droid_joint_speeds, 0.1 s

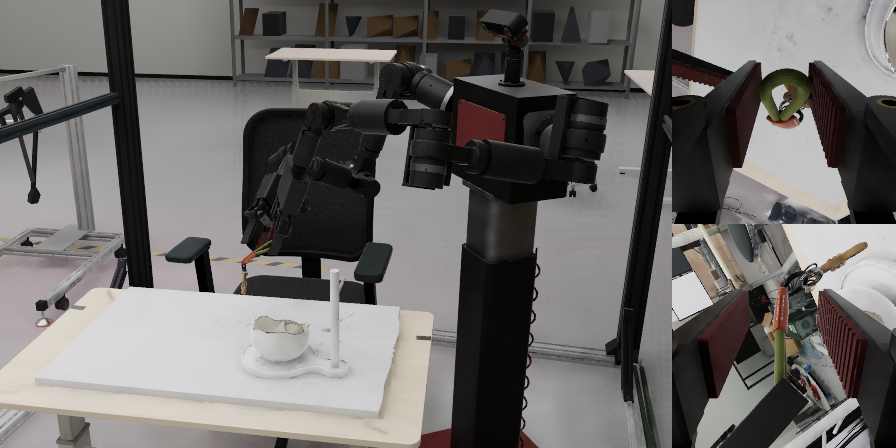R joints -74 90 107 -104 52 64 73, 618 -40 222, 55 71 -44, -55 -9 -83, 42. L joints -14 65 2 -71 -100 61 113, 580 17 241, 22 -30 -93, 12 95 -28, 28. Camera 1018 1681 920, -32 -88 -34, -94 34 0

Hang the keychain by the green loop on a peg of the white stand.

[0.00, 0.01, -0.01, 0.02, -0.01, -0.01, 0.00, 0.49, 0.06, -0.55, -0.15, -0.39, -0.04, 0.10, -0.74, 0.89]
